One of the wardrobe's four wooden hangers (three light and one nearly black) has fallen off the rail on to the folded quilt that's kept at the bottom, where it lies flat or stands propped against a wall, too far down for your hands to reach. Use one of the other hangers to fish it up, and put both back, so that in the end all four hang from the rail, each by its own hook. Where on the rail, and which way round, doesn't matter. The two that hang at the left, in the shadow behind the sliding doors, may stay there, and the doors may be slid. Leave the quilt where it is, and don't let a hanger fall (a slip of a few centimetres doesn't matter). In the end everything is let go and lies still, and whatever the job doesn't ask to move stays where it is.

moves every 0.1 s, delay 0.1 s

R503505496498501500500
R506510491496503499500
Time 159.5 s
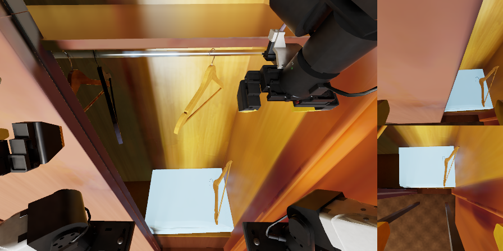C543 R542552320499588547600501500094 L431550301504554584600498497094

R508519485491505498495
R511525480488508497495
R502525485488513496492
R493523491488516494494
R480516502496517493490
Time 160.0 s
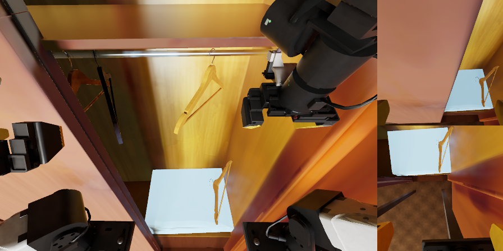C543 R543560314505594533600496495086 L431550301504554584600498497094

R472511511503517493493
R475503514509516495500
R474498521515516496493
R470496527518515497493
R466498530520514497500
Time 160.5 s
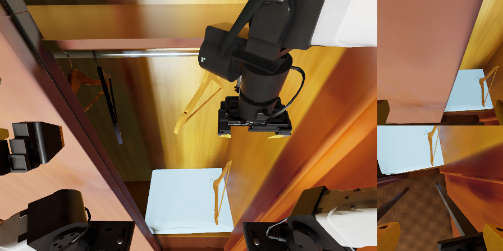C543 R531567316518594529598486483073 L431550301504554584600498497094

R479496523516512498500
R479495523517511499492
R473495526519510499493
R464498530520510498500
R464501530521510497493
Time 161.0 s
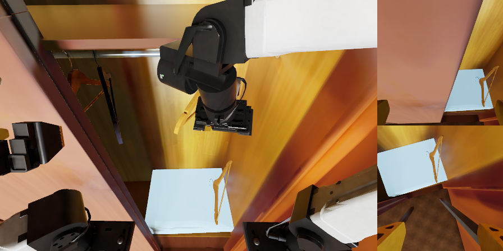C543 R519570323526588540594486471065 L431550301504554584600498497094

R464500530523510498493
R467499528522510498500
R466499529523509498500
R465500529524509499500
R467500526523508500500
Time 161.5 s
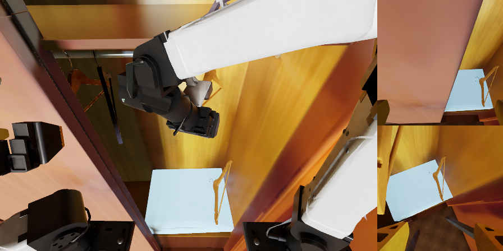C543 R505575332535577553590487459058 L431550301504554584600498497094

R478495520519506501500
R481494518517504501500
R481493517516503501500
R479497516516503500500
R481497514514502500500
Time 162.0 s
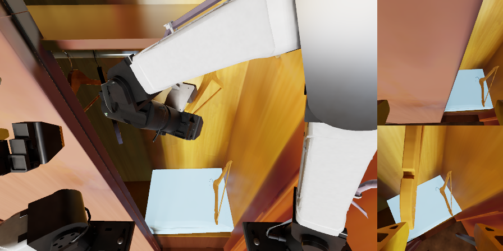C543 R497578337540567562587493452058 L431550301504554584600498497094

R484496513513502501500
R487493511511501501500
R487493510511501501500
R487494510510501500500
R487496510510501500500
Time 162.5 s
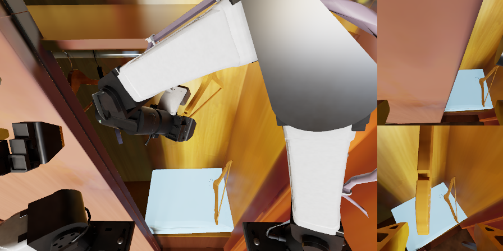C543 R493580340542562566586497449058 L431550301504554584600498497094

R487496509510501500500
R489495508509500500500
R491493506508499500500
R493492506507499500500
R494492505506499500500
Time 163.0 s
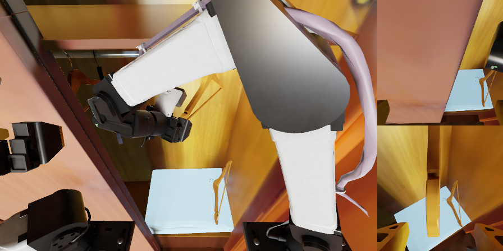C543 R491581341543559568585499448058 L431550301504554584600498497094

R494493504506499500500
R494493504506499500500
R495494504505500500500
R497496503503500500500
R499498502
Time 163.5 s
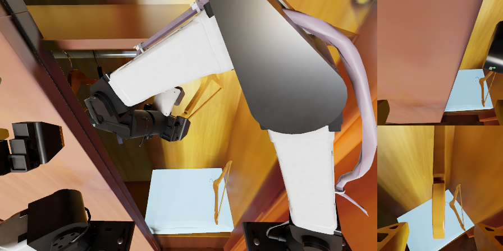C543 R490579342542556571586501449058 L431550301504554584600498497094

hold
hold
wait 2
R502503503502500499500
R504504507504500498500
R510510514508501494500
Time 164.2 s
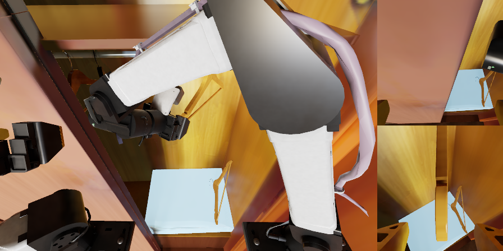C543 R489579343542555573586503449058 L431550301504554584600498497094

R517516519510501490500
R523522522511501487500
R527522524511502485500
R526516521510501485500
R523513517508501485500
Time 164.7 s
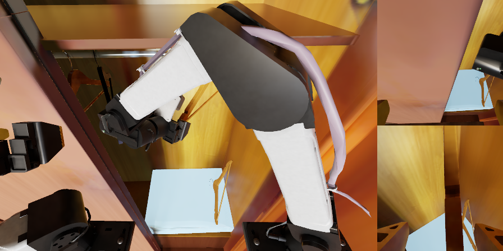C543 R491585351544541580585508449058 L431550301504554584600498497094

R519507509504500487495
R516504504501500490495
R513502501499501493495
R512503501499501494495
R511503501499501496495
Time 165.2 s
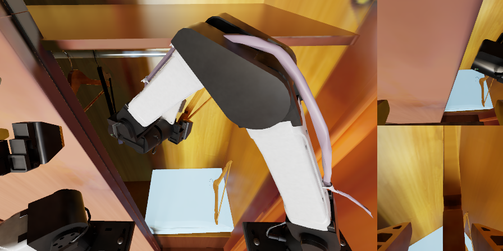C543 R493587354547532583586505450051 L431550301504554584600498497094

R511504501498501496495
R509504500498501496495
R505502500499501498495
R502501500499500499495
R502501500499500499495
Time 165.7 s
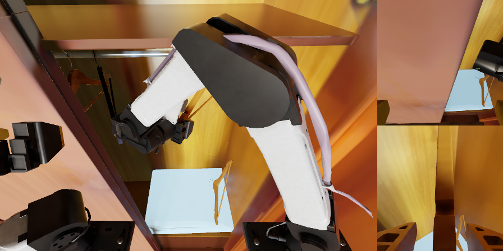C543 R495588354548531582586502449042 L431550301504554584600498497094

R502501499499500499495
R501500499500500500495
R500500500500500501495
R500500500500500501495
R500499500500500500495
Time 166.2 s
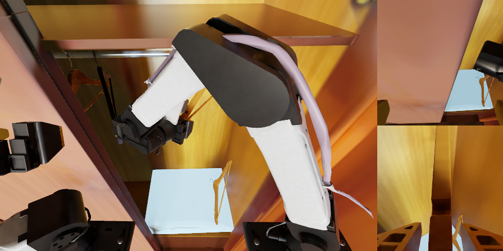C543 R496588354549531582586501449034 L431550301504554584600498497094

R500499500500500500495
R499499500500500501495
R499499500500500501495
R499499500500500501495
R499499500500500501495
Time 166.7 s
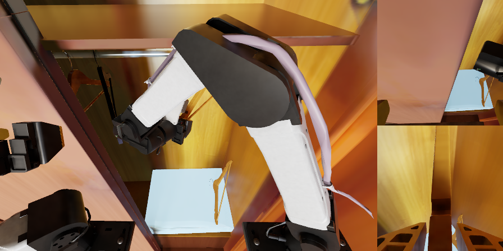C543 R496588354549531582586500449025 L431550301504554584600498497094

R499499500500500501495
R499499500500500501495
R499499500500500501495
R499499500500500501495
R499499500500500501495
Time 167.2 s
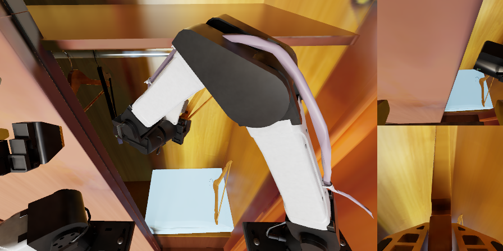C543 R496588354549531582586500449016 L431550301504554584600498497094

R499499500500500501495
R499499500500500501495
R499499500500500501495
R499499500500500501495
R499499500500500500495
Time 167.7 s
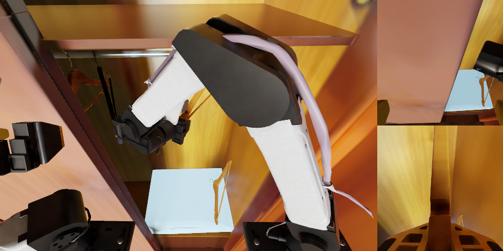C543 R496588354549531582586500449012 L431550301504554584600498497094

R501494494501498500509
R502488488502495499500
R508477479504491498500
R508466472506488498500
R510457470508486495500
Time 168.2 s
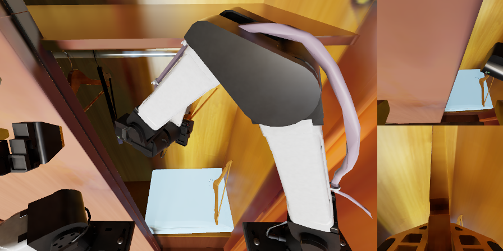C543 R499586350545530584588501453012 L431550301504554584600498497094

R511454472509486494500
R515453475509488491500
R517451478509489489500
R516451482510491489500
R516452485510493488500
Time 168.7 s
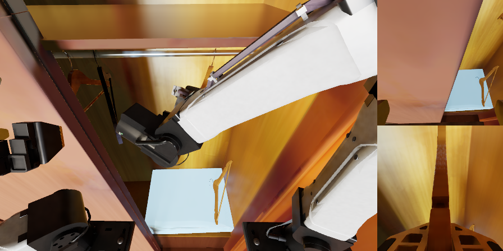C543 R502569341527523594595510470012 L431550301504554584600498497094

R514461488508496486500
R514470490506498485500
R510483493504500487500
R508490494502501489500
R505494495502502492500
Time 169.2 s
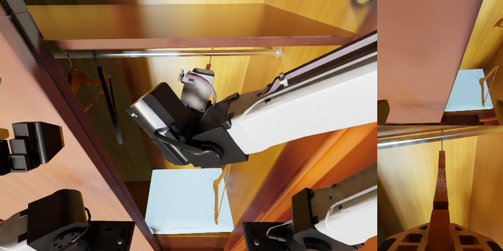C543 R505557338521513597597506478012 L431550301504554584600498497094

R505495495502502495500
R504495496503502497500
R504494496503502498500
R504495497502502498500
R503496498
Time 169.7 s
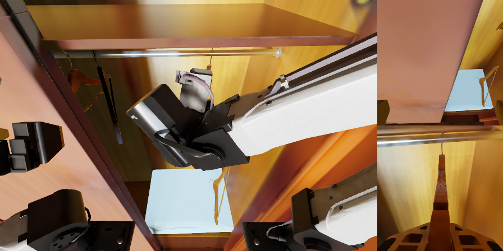C543 R506557337522512597597501478012 L431550301504554584600498497094

R502498499
hold
hold
hold
hold
R501498499501499500490
